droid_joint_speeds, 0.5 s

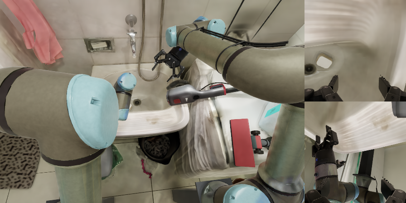R joints -78 -125 -80 -103 141 -149, 546 -115 154, -54 67 -50, -67 -71 -22, 88. L joints -104 -126 -116 -14 113 -4, 565 136 -53, 30 33 -89, 4 93 36, 74. Camera 80 6 757, 48 -10 -87, -11 -99 6

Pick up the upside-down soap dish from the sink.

[-0.08, -0.18, 0.17, -0.46, -0.08, -0.38, 0.00, -0.07, -0.65, 0.73, -0.47, -0.02, -1.05, 0.15]
